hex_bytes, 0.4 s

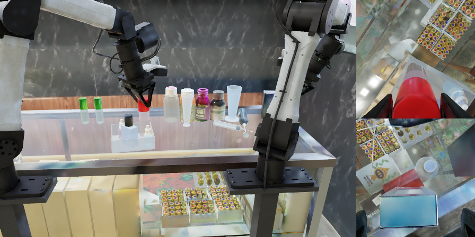R 369 274 868, -39 90 17, 40 1 91, 81. L -107 289 827, 21 96 18, 66 -1 -75, 43. Camera 409, 0 39 92, 100 0 0

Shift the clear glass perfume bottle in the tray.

8008008008008008002AE86A8016AF80080080092B
